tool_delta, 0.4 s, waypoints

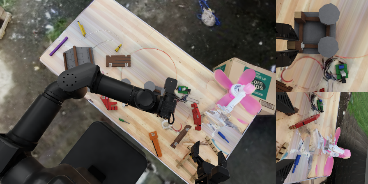R 350 853 -110, 32 61 72, 91 2 -42, 108. L 126 870 75, 1 100 2, 95 0 -30, 24. Camera 985, 0 98 18, 100 0 0

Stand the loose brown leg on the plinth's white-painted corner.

L497501523501498501476
